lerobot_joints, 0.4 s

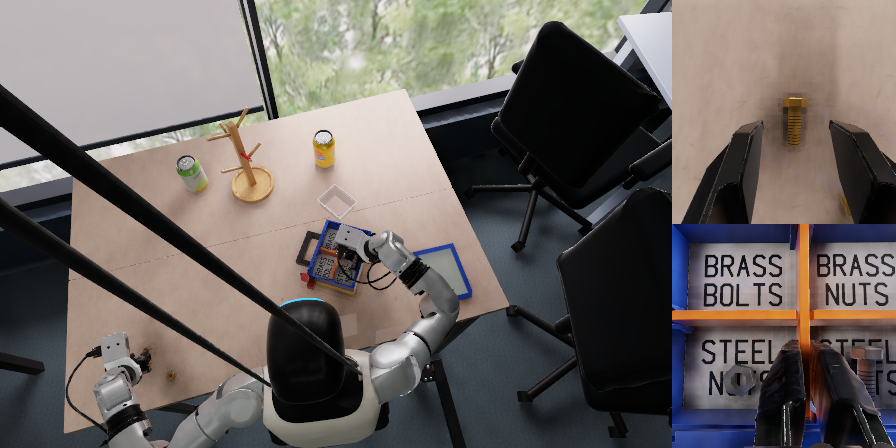R joints -60 -56 39 -2 34 55 48, 322 -92 60, 23 54 -81, 91 -41 -1, 5. L joints 49 65 57 -3 -59 52 -25, 129 426 58, 55 13 -82, 22 -98 -1, 38. Camera -87 -39 1041, 46 -3 -89, -11 -99 -2
{"right_j1.pos": -59.6, "right_j2.pos": -55.5, "right_j3.pos": 38.9, "right_j4.pos": -2.0, "right_j5.pos": 34.0, "right_j6.pos": 54.6, "right_j7.pos": 48.3, "right_grip.pos": 6, "left_j1.pos": 49.3, "left_j2.pos": 64.7, "left_j3.pos": 56.5, "left_j4.pos": -3.4, "left_j5.pos": -59.2, "left_j6.pos": 51.6, "left_j7.pos": -24.9, "left_grip.pos": 46}

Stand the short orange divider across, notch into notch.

{"right_j1.pos": -58.9, "right_j2.pos": -55.4, "right_j3.pos": 39.4, "right_j4.pos": -2.0, "right_j5.pos": 33.6, "right_j6.pos": 53.4, "right_j7.pos": 48.1, "right_grip.pos": 21, "left_j1.pos": 49.3, "left_j2.pos": 64.7, "left_j3.pos": 56.5, "left_j4.pos": -3.4, "left_j5.pos": -59.2, "left_j6.pos": 51.6, "left_j7.pos": -24.9, "left_grip.pos": 47}
